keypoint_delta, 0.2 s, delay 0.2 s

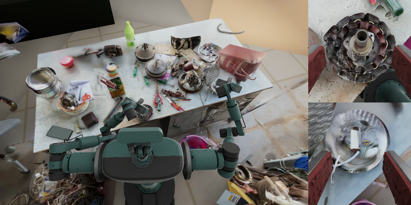R 508 1003 691, 26 77 58, 91 1 -42, 39. L -91 1041 535, 24 89 39, 85 1 -53, 51. Camera 1189, 0 88 48, 100 0 0

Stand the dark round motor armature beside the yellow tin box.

R500500500504500498496500502 L503508504487500509515500492
